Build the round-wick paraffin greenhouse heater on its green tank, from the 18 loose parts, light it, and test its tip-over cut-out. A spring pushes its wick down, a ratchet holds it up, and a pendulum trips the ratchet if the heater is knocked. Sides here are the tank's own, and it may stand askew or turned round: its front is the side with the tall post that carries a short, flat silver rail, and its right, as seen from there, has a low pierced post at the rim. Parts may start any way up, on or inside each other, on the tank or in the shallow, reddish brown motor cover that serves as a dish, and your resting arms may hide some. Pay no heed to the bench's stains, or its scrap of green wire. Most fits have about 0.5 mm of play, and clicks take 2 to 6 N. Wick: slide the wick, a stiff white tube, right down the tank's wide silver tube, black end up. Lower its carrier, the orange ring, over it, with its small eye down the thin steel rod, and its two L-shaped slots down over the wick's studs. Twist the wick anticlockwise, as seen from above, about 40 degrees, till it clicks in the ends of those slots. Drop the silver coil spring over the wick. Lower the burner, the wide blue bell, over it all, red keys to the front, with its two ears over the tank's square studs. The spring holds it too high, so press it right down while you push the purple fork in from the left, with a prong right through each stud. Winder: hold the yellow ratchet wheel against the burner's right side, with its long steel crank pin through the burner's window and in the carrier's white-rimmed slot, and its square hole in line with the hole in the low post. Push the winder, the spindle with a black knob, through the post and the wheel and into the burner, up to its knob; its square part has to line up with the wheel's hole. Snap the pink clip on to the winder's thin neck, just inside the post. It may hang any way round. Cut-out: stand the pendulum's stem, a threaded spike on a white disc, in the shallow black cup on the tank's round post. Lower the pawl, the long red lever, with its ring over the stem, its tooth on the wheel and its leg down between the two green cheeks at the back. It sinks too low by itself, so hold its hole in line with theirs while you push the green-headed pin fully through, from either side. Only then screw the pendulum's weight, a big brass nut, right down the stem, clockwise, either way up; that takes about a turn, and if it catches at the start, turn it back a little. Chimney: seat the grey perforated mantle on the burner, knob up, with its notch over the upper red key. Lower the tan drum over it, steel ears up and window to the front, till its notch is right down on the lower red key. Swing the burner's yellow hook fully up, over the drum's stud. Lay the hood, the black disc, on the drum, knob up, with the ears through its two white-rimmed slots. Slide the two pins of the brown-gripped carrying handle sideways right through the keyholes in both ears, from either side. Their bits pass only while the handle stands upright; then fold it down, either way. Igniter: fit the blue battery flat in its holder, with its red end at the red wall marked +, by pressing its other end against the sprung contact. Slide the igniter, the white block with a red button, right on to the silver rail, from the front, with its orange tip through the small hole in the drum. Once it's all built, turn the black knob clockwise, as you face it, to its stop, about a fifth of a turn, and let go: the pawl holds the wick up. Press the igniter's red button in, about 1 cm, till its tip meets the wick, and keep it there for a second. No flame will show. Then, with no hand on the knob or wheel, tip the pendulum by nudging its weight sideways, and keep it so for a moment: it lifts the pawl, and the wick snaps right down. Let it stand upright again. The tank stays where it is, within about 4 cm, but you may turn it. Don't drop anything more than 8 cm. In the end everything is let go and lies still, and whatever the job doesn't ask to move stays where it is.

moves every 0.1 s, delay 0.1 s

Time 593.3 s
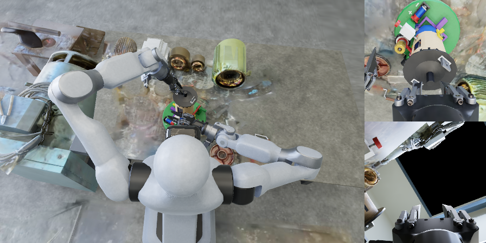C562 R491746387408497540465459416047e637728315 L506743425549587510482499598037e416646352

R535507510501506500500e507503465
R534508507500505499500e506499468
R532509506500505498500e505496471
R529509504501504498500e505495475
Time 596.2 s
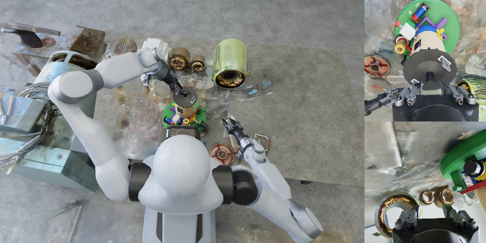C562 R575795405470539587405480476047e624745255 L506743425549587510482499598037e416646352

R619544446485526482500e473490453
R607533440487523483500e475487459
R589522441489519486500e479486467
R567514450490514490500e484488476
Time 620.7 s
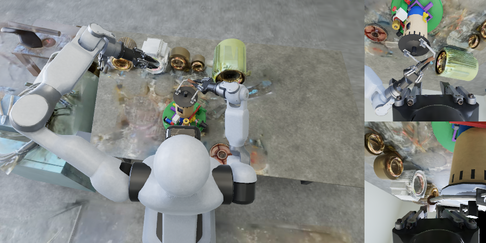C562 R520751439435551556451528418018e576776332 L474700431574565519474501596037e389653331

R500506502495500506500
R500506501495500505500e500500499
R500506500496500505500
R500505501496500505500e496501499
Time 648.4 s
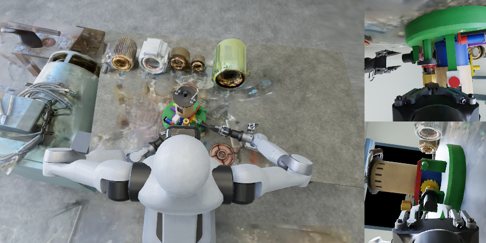C562 R549808402407505536513597519047e633740312 L502787390569510571429495570000e377734317

L510496502504489493500e518543478
L502497503503488494500e516536477
L498500503501490496500e514527479
L498501502501494498500e508516486
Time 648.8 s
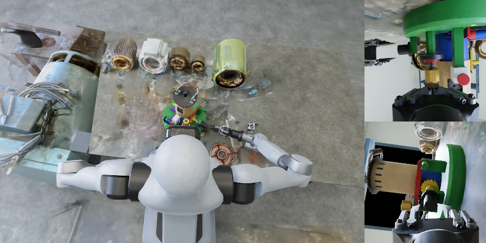C562 R549808402407505536513597519047e633740312 L505786390560502580420498560000e383748311

L498501502501497499500e504506494
hold
hold
hold
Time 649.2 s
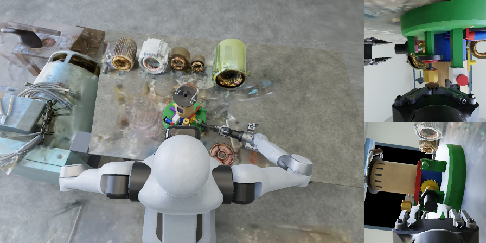C562 R549808402407505536513597519047e633740312 L504786390556500583417499556000e385752308

hold
L503500505
L507500510
L508499513
L507499511
L505499509
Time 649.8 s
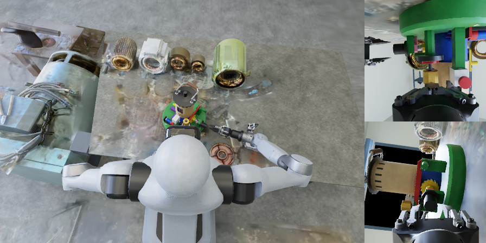C562 R549808402407505536513597519047e633740312 L507786394556500583417499556000e387754310

L505500507
L504500507e503500511
L505500507e503499512
L505500507
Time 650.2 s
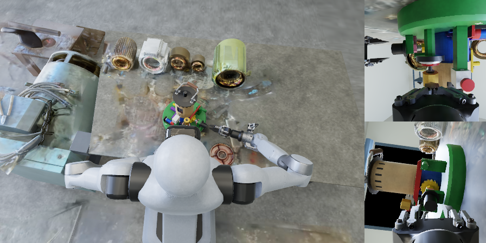C562 R549808402407505536513597519047e633740312 L509786397556500583417499556000e388755312

L504501505
L502501503
hold
hold
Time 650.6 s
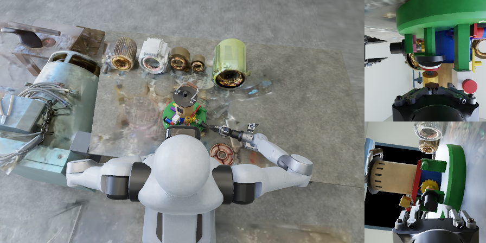C562 R549808402407505536513597519047e633740312 L509786398556500583417499556000e389755314

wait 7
L498500498
L497500496
L496500494
L497499494
L496499495
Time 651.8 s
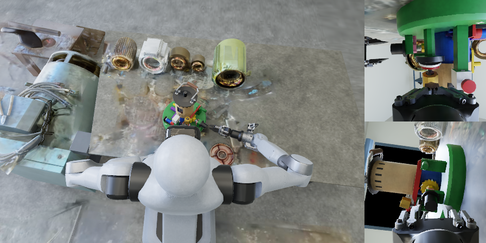C562 R549808402407505536513597519047e633740312 L509787397556501583417499556000e388754313

L496499495
L493499489e493492500
L490499484e491489498
L491498485
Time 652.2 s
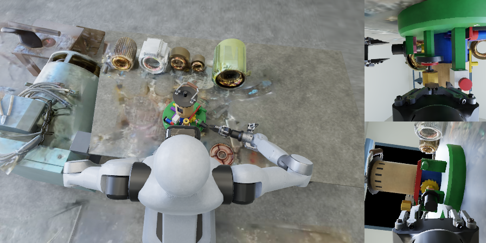C562 R549808402407505536513597519047e633740312 L506787394556500583417499556000e387753312

L493499489
L494499491
L495499492
L495499492
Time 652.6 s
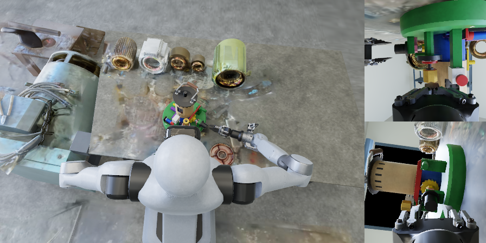C562 R549808402407505536513597519047e633740312 L504786390556500583417499556000e384750311

L495499492
L495500493
L495500493
L497499495
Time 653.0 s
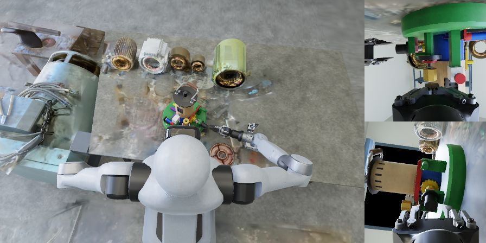C562 R549808402407505536513597519047e633740312 L502787387556500583417499556000e383749310

L498499497
L499499498
hold
hold
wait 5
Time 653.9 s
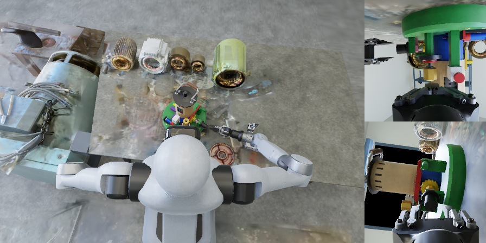C562 R549808402407505536513597519047e633740312 L501786386556500583417499556000e382747309

L500479500500500500540
L500460500500500500540
L501467502500500499540
L501487501500500499521
L500498501500500500508
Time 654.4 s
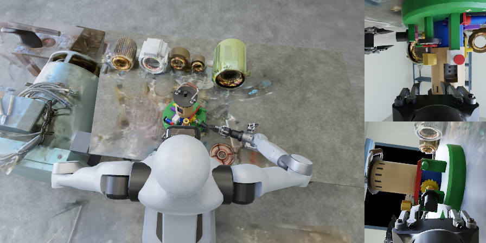C562 R549808402407505536513597519047e633740312 L501777386556501583417500556044e380744309

hold
hold
hold
R500480500
R500460500
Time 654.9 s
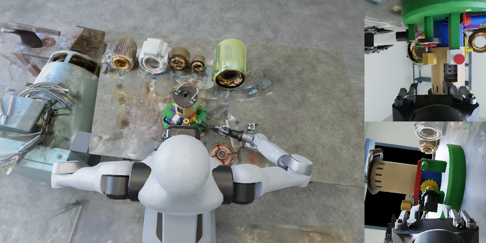C562 R549807402407505537513597519047e634739311 L501776386556501583417500556049e380744309

R499448501
R496448499
R496469499
R497490499
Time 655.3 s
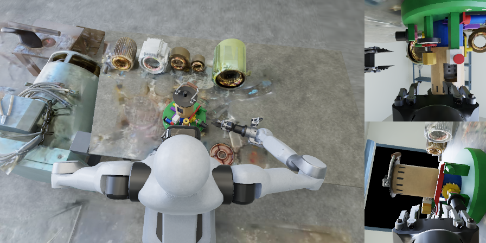C562 R550789402407505537513597519047e639729306 L501776386556501583417499556049e380744309

R498501499
hold
hold
hold
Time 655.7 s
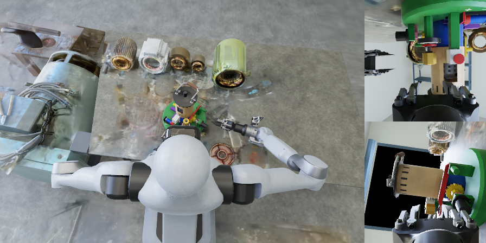C562 R549788402407505537513597520047e639728306 L501776386556501583417499556049e380744309

hold
hold
hold
hold
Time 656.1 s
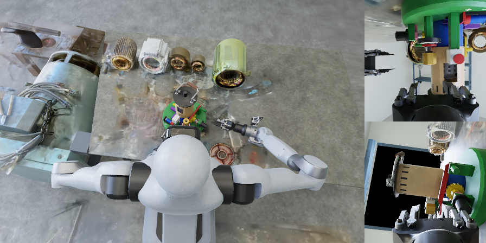C562 R549788402407505537513597520047e639728306 L501776386556501583417499556049e380744309

hold
hold
hold
hold
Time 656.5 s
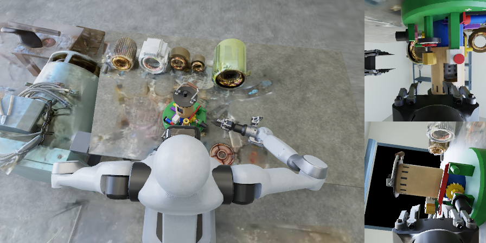C562 R549788402407505537513597519047e639728306 L501776386556501583417499556049e380744309

done
